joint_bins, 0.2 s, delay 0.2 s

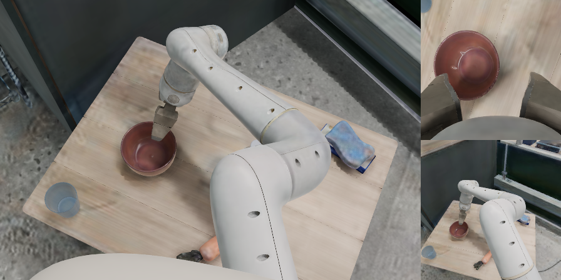R joints 23 63 27 45 -1 74 -53, 690 192 110, -18 34 -92, 98 2 -18, 93. Camera 105 -13 1272, 42 6 -90, 13 -99 0

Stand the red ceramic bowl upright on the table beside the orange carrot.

128 128 128 128 128 128 128 188
